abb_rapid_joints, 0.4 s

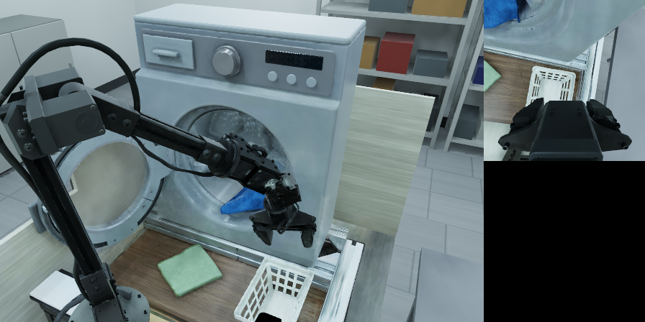R joints -35 -7 42 14 34 -59, 242 -146 188, 36 -10 -93, 20 -96 18, 55. Camera -198 -285 613, 76 38 -53, 45 -89 0
MoveAbsJ [-34.8,-6.8,41.8,14.1,34.0,-59.0], vmax, fine, tool0;
g_MoveTo 54.6;

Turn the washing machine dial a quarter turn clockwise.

MoveAbsJ [-24.4,-23.3,48.5,10.5,26.2,-55.0], vmax, fine, tool0;
g_MoveTo 56.0;
